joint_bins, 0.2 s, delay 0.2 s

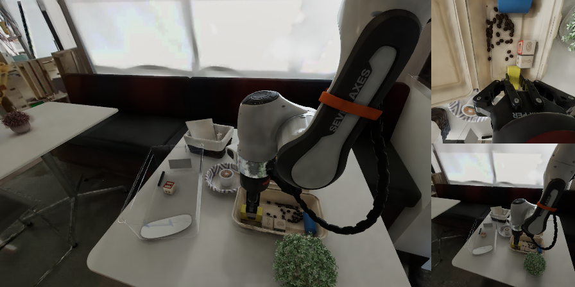R joints -9 34 13 -131 -25 163 1, 508 71 34, 1 0 -100, -42 91 0, 29. Camera 335 399 518, 56 -62 -56, -77 -63 -7

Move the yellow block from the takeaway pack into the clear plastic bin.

124 118 139 137 137 110 118 0
